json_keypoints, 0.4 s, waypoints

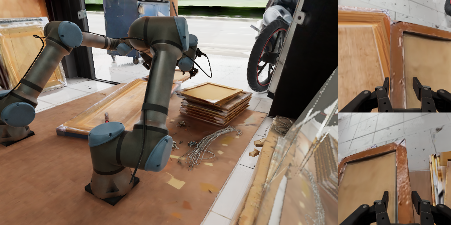R 858 -195 201, 56 30 -77, 4 -94 -34, 50. L 851 36 198, 43 -30 -85, 2 -94 34, 50. Camera -442 -845 575, 78 47 -41, 52 -85 0
{"right": {"points": [790.8, -231.4, 294.2, 856.1, -162.0, 213.4, 859.2, -227.9, 189.6]}, "left": {"points": [799.7, 72.3, 300.0, 851.5, 3.7, 209.4, 850.1, 69.2, 185.7]}}

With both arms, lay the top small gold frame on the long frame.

{"right": {"points": [799.9, -200.6, 291.1, 865.7, -131.2, 210.5, 868.4, -197.2, 186.6]}, "left": {"points": [802.8, 95.5, 298.1, 853.6, 25.1, 208.2, 853.5, 90.4, 184.0]}}
